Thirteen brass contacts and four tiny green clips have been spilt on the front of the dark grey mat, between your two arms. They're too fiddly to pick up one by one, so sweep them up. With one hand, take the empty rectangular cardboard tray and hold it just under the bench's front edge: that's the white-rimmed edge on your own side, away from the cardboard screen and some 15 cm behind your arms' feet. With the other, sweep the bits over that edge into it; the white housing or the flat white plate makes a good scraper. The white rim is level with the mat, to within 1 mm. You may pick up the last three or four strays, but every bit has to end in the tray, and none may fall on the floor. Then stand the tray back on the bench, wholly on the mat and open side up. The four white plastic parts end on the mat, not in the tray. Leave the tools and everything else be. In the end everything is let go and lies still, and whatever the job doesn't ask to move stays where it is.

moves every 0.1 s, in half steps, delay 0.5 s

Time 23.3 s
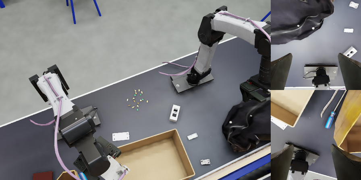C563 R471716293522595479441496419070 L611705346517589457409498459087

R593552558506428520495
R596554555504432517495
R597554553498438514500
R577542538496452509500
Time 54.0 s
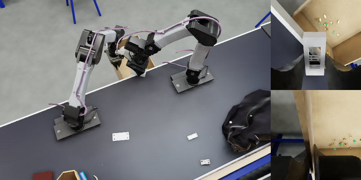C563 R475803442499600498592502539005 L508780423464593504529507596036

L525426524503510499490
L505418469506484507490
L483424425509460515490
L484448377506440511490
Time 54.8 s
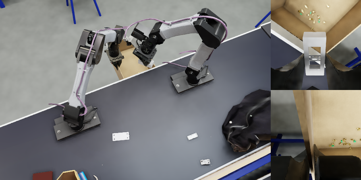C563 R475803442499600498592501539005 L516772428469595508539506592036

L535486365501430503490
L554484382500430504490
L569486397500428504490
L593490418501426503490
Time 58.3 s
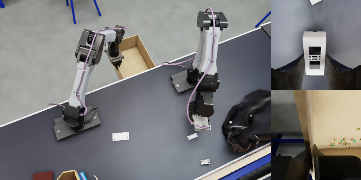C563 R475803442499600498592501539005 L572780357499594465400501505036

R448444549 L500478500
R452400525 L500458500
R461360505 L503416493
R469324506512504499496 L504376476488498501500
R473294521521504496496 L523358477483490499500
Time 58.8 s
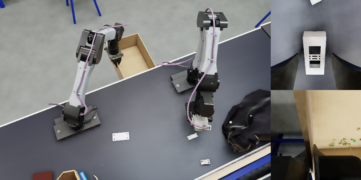C563 R474803447499600497592502539005 L572780357499594465400501505060

R469280530527502494496 L542356490483482499500
R472294510524500495496 L563364506483474499500
R475314482519500495496 L575370513483470499500
R504372432514502497496 L573380517484472497500
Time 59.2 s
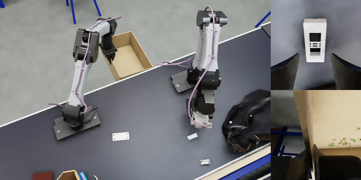C563 R465791445497599486592509539005 L572771361500596471400501504060

R531418394514502497496 L569388517485476495500
R547450357509500500496 L552412510486486496500
R561468341 L537432505488492497500
R560478343 L518458499494500499500
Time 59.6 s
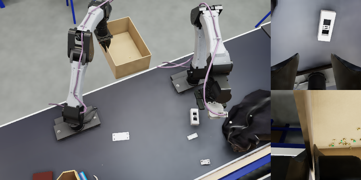C563 R462762446498600492591505540005 L582750364505594467401501487060

R555482349504492500496 L506474496
R551484352505490498496 L501482494
R551484352505488498496 L501484494
R553488353505488498496 L500484496
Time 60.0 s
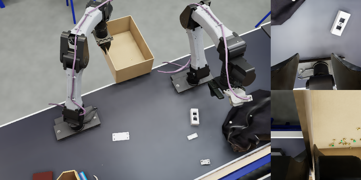C563 R466753430499600496593502538005 L591737367511593464404501473060

R553492353505486498496 L502484496
R553494355503484499496 L502484496
R552496357503482499496 L502482496
R547506368503482499496 L501482494
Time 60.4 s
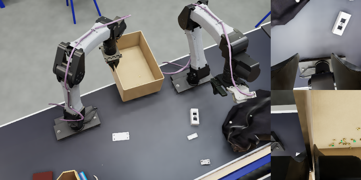C563 R477751404498600496594503534005 L593735367511592462404500474060

R540518373503480499496 L501482494
R521546422504480500496 L501482494
R506568466504478500496 L501484494
R492568499505480502496 L501484494
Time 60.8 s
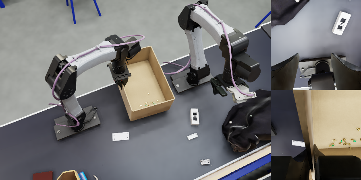C563 R488749379498600498595503532005 L593735367511592462403500474060

R483558508507486505496 L500486496
R484548511509492504496 L500488496
R484546511509496504496 L500488496
R483536510508496506496 L499490497
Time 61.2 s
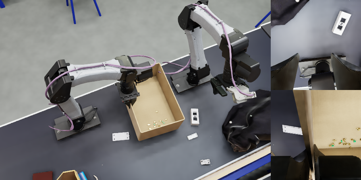C563 R497754358500600496594501534005 L593735367511592462403500474060

R481528509508496508496 L499490497
R481524509508496508496 L499490497
R481524509508496508496 L499490497
R481524509508496508496 L499490497
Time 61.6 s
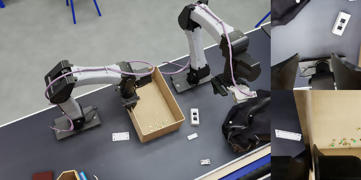C563 R496760358501600497593500538005 L593734367511592462403500474060

R481524509508496508496 L500492496
R480524511508496508496 L499496497
R481520509506496507496
R482520507506496507496
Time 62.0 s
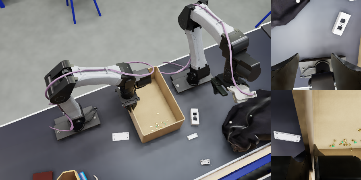C563 R497761358502600497593500538004 L593734367511592462403501474060

R482520507505498509496
R482520507505498509496
R482520507505498509496
R482520507505498509496
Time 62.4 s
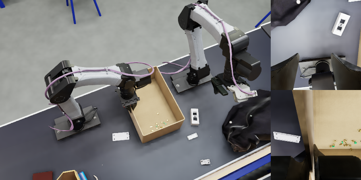C563 R497762358502600497592499538004 L593733366511591461403501474060

R482520507505498509496
R482520507505498509496
R482520507505498509496
R482518507505498509496
R482518507505498509496
R482518507505498509532
R482518507505498509532
R482516505505498509523
R490508507504498506500
R494488504
R497470503
R501434503
R515400506502500495500
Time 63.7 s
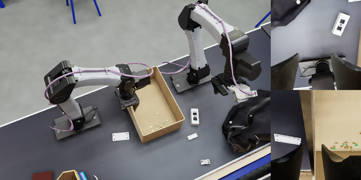C563 R495763359501600498592500539035 L593733366511591461403501474060

R516386507508500491500
R513384506513502490500
R503406503516500494500
R501428503516500494500
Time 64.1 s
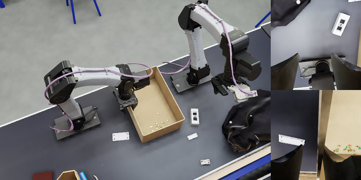C563 R493763358496600498592505539035 L593733366511591461403501474060

R501454503513500495500
R505468504510500493500
R505476502507500494500
R505478502505502493500
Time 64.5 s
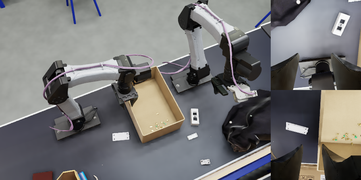C563 R493747359494600500592505540035 L593733366511591461403501474060

R504478500503502493500
R504478500503502493500
R506476501503502493500
R504478500503502493500
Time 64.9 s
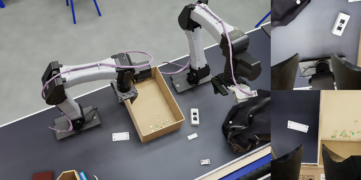C563 R492743359494600505591504540035 L593733366511591461403501474060

R506478501503502493500
R504478500503502493500
R504478500502502495500
R504478500502502495500
R506478501503502493500
R506478501503502493500
R506478501503502493500
R506478501503502493500
R506478501503502493500
R506478501503502493500
R504480500502502495500
R501488498
R500496500
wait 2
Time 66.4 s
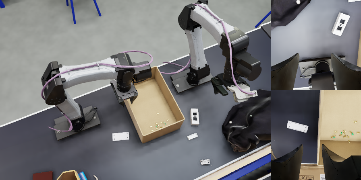C563 R493742359495600506592502540035 L593733366511591461403501474060

hold
hold
hold
hold
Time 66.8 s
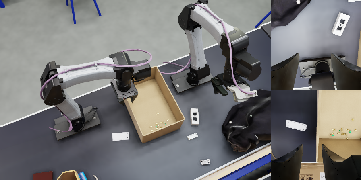C563 R493740359497600506592501540036 L593733366511591461403500474060

done
